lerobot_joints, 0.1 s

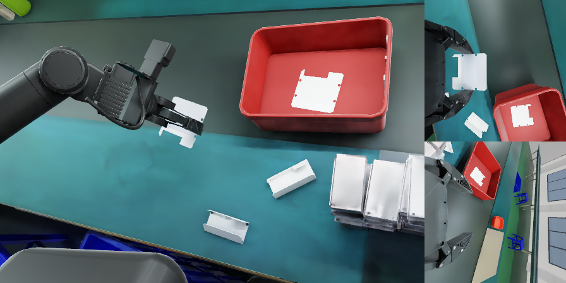R joints 3 -20 -19 -138 -3 77 36, 483 -324 208, 78 23 -59, 28 -96 -1, 108. L joints 90 127 76 -94 130 59 42, 435 253 106, 12 -4 -99, -33 -94 0, 98. Camera 145 -202 854, 28 44 -85, 14 -90 -41
{"right_j1.pos": 2.9, "right_j2.pos": -19.8, "right_j3.pos": -18.7, "right_j4.pos": -138.3, "right_j5.pos": -3.0, "right_j6.pos": 77.4, "right_j7.pos": 35.9, "right_grip.pos": 100, "left_j1.pos": 89.9, "left_j2.pos": 126.7, "left_j3.pos": 76.3, "left_j4.pos": -93.8, "left_j5.pos": 129.5, "left_j6.pos": 58.9, "left_j7.pos": 42.2, "left_grip.pos": 91}

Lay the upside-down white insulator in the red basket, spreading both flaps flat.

{"right_j1.pos": 2.9, "right_j2.pos": -19.8, "right_j3.pos": -18.7, "right_j4.pos": -138.3, "right_j5.pos": -3.0, "right_j6.pos": 77.4, "right_j7.pos": 35.9, "right_grip.pos": 100, "left_j1.pos": 89.4, "left_j2.pos": 129.1, "left_j3.pos": 76.7, "left_j4.pos": -93.5, "left_j5.pos": 132.5, "left_j6.pos": 57.2, "left_j7.pos": 45.0, "left_grip.pos": 79}
